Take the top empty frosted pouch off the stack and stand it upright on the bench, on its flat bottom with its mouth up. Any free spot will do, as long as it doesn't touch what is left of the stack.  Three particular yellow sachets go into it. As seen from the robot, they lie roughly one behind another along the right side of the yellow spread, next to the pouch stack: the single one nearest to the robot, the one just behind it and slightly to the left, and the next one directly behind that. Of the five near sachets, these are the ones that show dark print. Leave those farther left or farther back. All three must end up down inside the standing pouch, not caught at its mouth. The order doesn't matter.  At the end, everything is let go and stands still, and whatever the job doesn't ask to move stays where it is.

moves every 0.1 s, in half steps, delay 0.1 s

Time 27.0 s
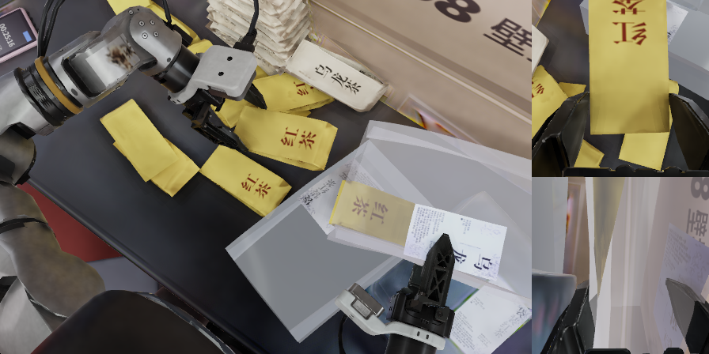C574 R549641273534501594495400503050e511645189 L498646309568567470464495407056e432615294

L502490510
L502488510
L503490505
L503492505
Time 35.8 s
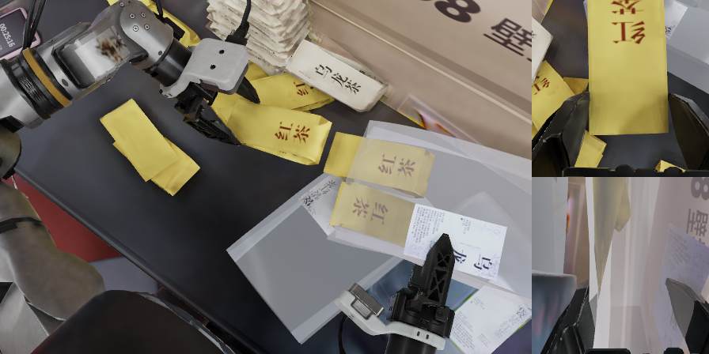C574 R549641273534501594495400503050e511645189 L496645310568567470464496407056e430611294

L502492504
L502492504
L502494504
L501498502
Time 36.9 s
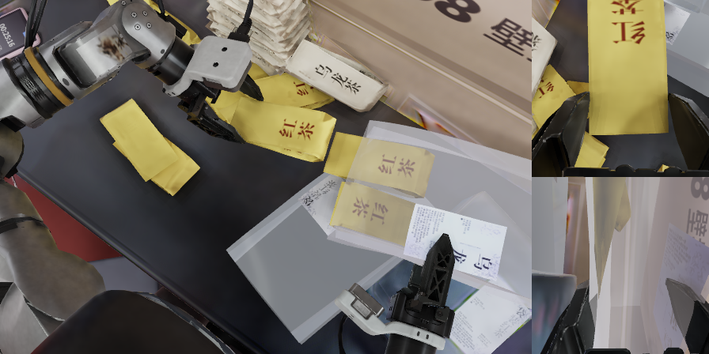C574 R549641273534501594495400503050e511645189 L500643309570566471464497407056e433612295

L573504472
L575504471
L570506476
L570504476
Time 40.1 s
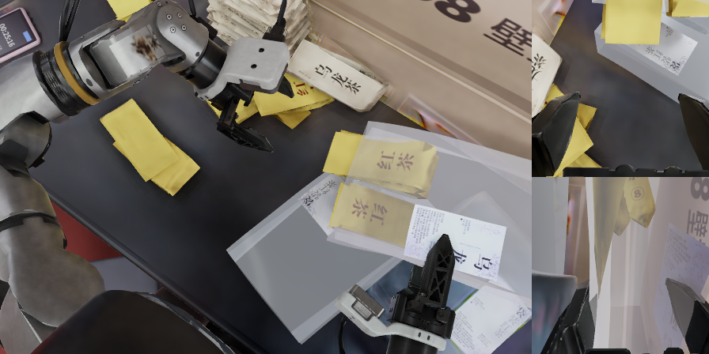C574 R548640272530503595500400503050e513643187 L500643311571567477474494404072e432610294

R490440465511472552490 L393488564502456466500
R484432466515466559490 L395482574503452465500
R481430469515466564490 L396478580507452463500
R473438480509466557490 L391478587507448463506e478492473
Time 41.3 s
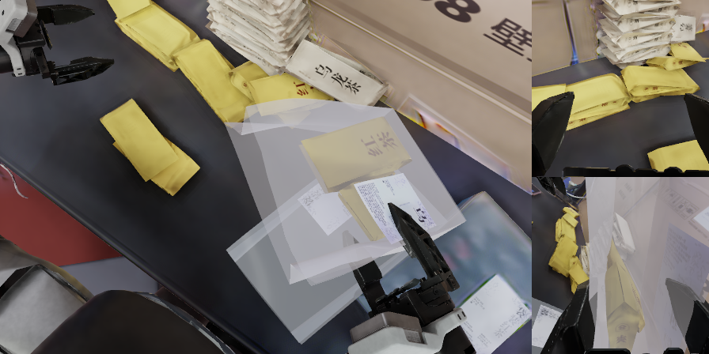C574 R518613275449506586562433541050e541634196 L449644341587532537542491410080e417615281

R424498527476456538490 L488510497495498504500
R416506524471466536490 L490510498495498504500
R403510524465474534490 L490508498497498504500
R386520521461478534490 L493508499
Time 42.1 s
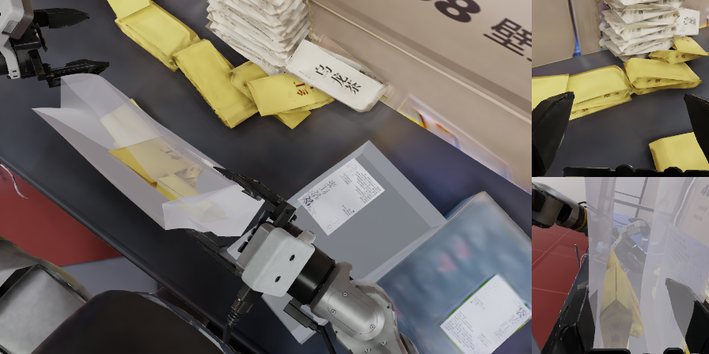C574 R478616281418501558557486581050e537640222 L447645341586534538543490410080e417615281

R421568506470486521490
R460584504485494511490
R485596501
R501586497
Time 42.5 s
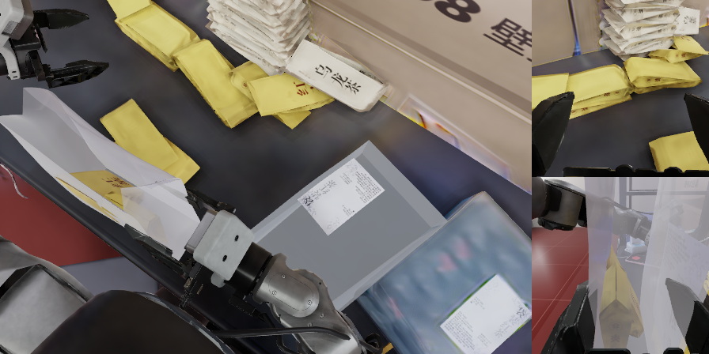C574 R468631280415502553553504585050e531645221 L447645341586534538543490410080e417615281

R501564497
R503532501
R504514503
R504500503
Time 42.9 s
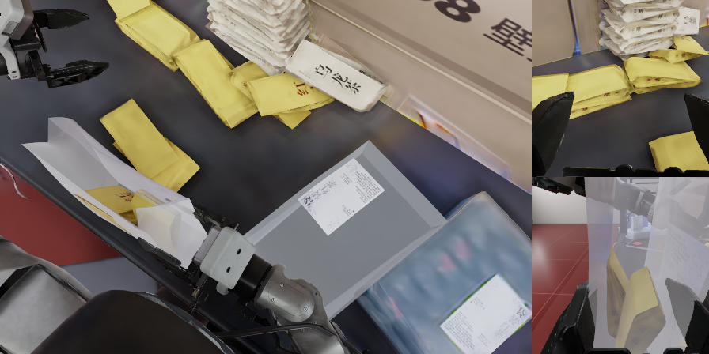C574 R468639279415502552552502585050e530646215 L447645341586534538543491410080e417615281

R502500504
R502498504
R502498504
R502498504
R502498504
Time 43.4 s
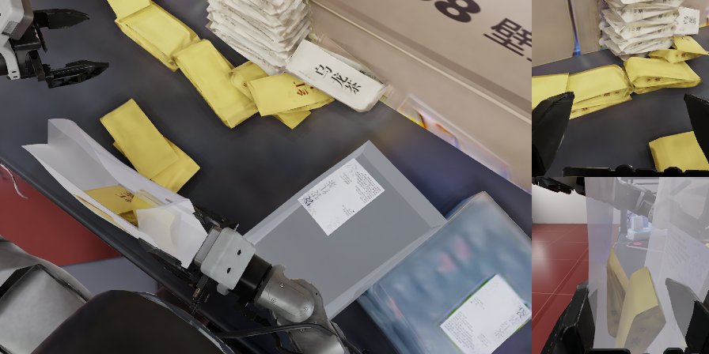C574 R468640279415502552552502585050e530646215 L447645341586534538543491410080e417615281

R502498504
hold
hold
hold
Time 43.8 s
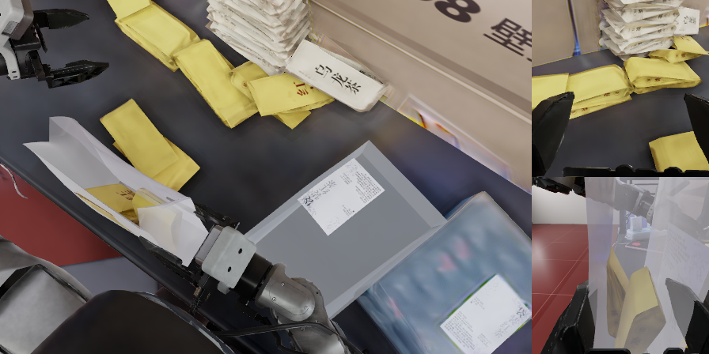C574 R468640280415501552552501585050e530646215 L447645341586534538543491410080e417615281

hold
R500506500
R500512500
R500512500
R498514496
R498516496
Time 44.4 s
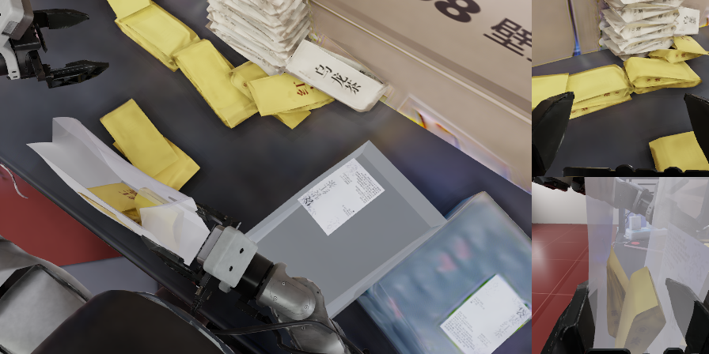C574 R469641280415501553553501585050e529646215 L447645341586534538543491410080e417615281

R498514496
R499518498
R499522498
R499522498
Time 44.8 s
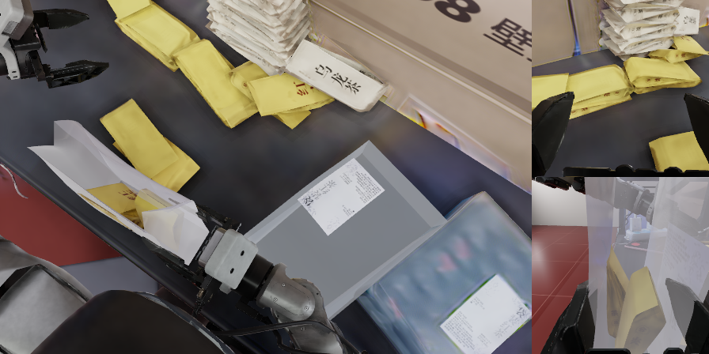C574 R469642280415499552552500585050e529646215 L447645341586534538543491410080e417615281

R499520498494500496490
R500500500500500500490
hold
hold
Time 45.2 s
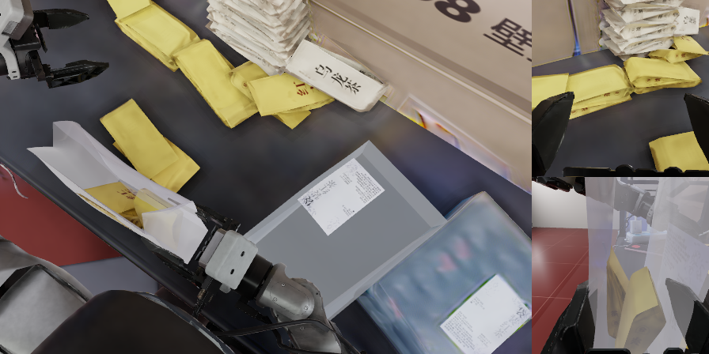C574 R468642280415498552552499585050e529646215 L447645341586534538543491410080e417615281

hold
R500502500500500500521
R500502500500500500521
R500502500500500500516
hold
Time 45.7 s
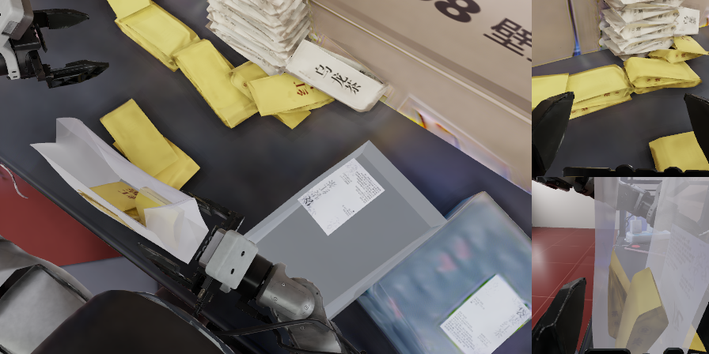C574 R468642280415498552552499585069e529646215 L447645341586534538543491410080e417615281

hold
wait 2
R517500490500500500506
R534500479500500500506
R560492463500500500509
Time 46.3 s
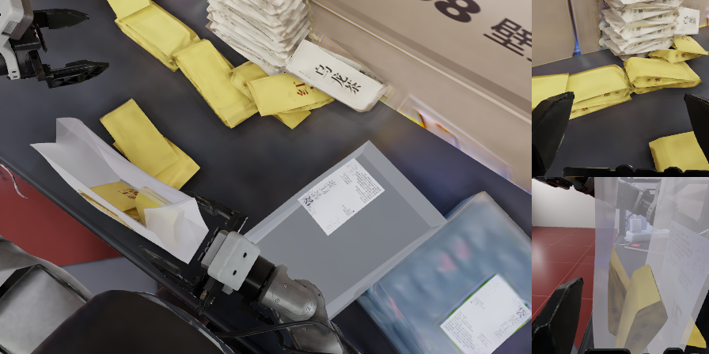C574 R471644278415500553553499585075e530645212 L447645341586534538543491410080e417615281

R573480452502500504507
R564476459
R546472472504498505500
R523478487
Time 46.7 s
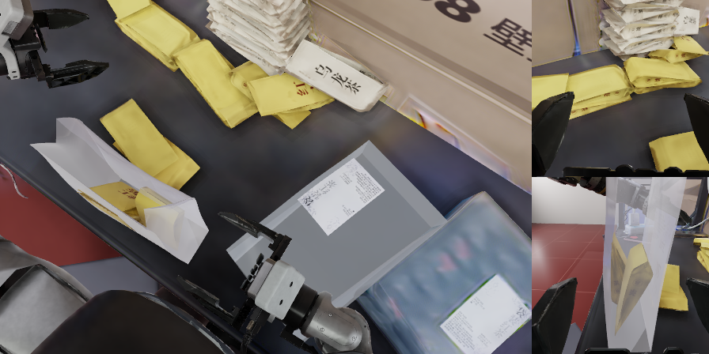C574 R482642271415500552552500585081e536642204 L447645341586534538543491410080e417615281

R511486495
R504492498
R504496498
R502496499
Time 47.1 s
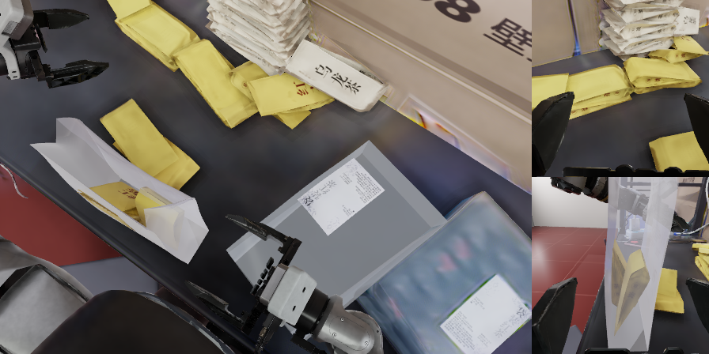C574 R483640271414498552552499586081e537641203 L447645341586534538543491410080e417615281

hold
hold
hold
hold
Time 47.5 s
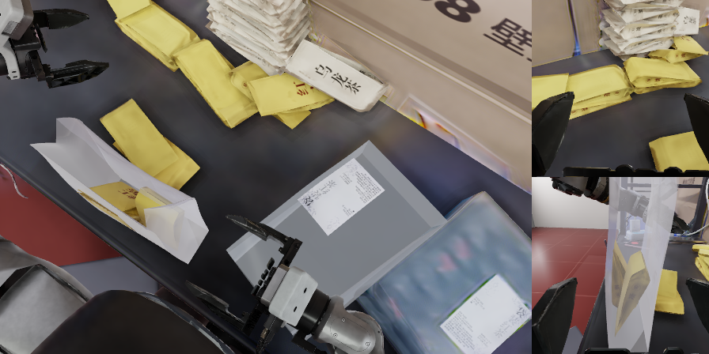C574 R483640271414498552552500586081e537641203 L447645341586534538543491410080e417615281

hold
hold
hold
hold
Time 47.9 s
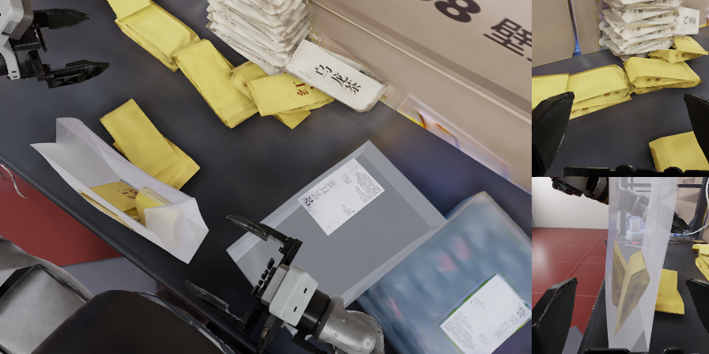C574 R483640271414498552552500586081e537641203 L447645341586534538543491410080e417615281

hold
hold
hold
hold
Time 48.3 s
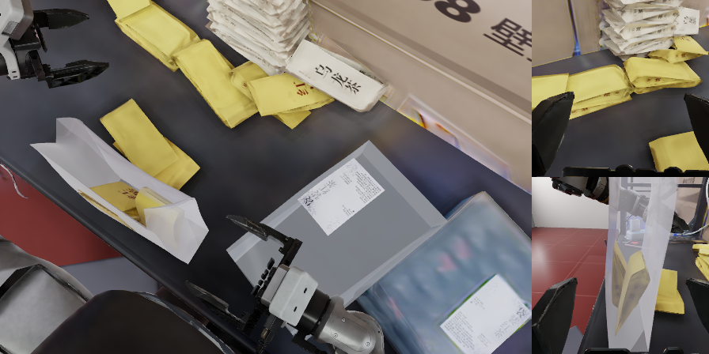C574 R483640271414498552552500586081e537641203 L447645341586534538543491410080e417615281

hold
hold
hold
hold
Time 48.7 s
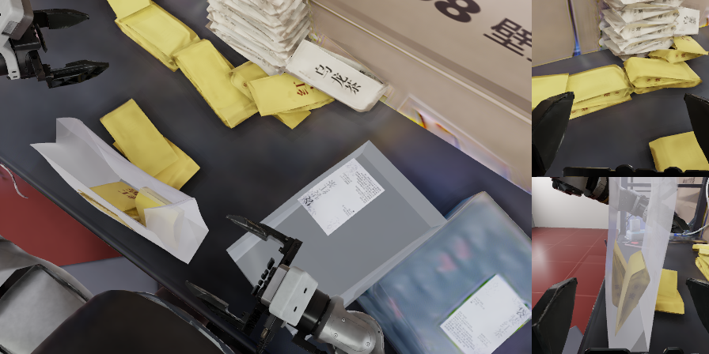C574 R483640271414498552552500586081e537641203 L447645341586534538543491410080e417615281

done
